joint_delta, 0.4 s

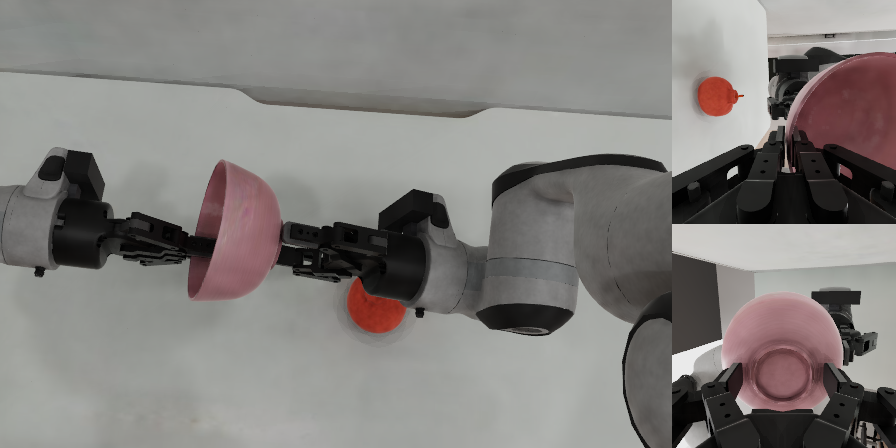R joints -9 25 17 -145 99 77 -125, 371 72 251, 0 93 37, 0 37 -93, 71. L joints 26 9 -2 -145 -64 88 22, 371 162 212, -1 -99 -16, -1 -16 99, 6. Camera 146 -3 951, 34 3 -94, 8 -100 0

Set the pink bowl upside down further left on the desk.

R501503499501500495498457 L499500501500500500500495
